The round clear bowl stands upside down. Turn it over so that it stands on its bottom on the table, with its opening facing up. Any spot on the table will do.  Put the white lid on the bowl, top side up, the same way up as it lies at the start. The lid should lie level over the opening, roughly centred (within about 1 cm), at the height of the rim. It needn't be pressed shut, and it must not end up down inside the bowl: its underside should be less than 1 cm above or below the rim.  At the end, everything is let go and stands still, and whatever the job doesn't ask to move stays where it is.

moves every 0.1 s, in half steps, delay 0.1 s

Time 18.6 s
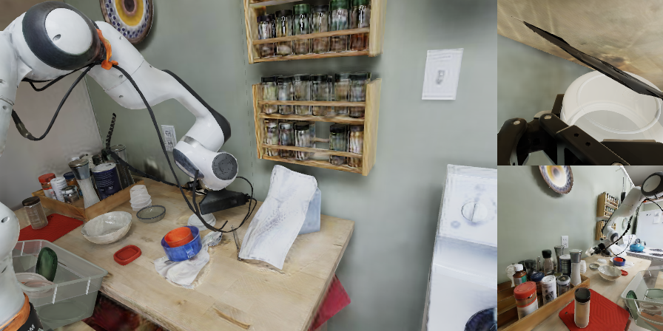C522 R453620499466550579408498462086e413497397

R500540508505492497490
R498528508506494500490
R496520507506494500490
R495516505506494502490
R495512505504494501490
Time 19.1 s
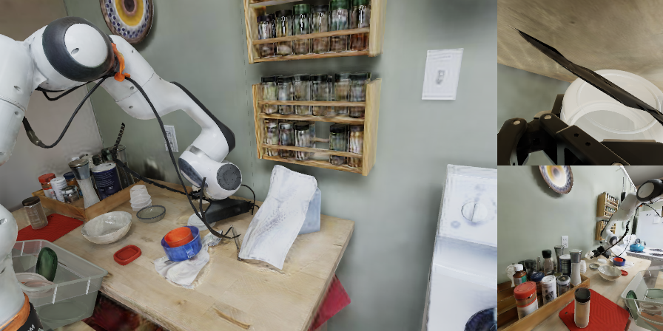C522 R454626500466551579408500460086e416502401

R495508505504496501490
R493504504504496501490
R493504502504496501490
R493504502504496501490
R493504502504496501490
R494504500
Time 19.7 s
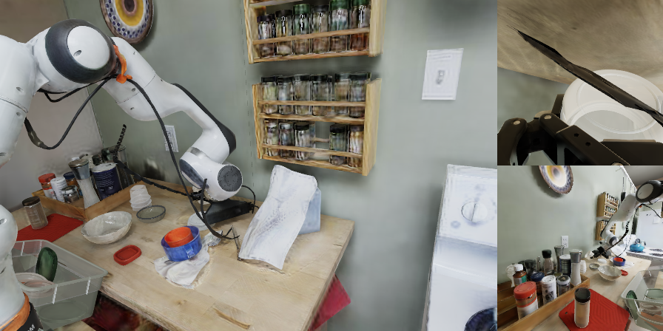C522 R454627500465550579408500460086e417503401

R496504501
hold
hold
hold
hold
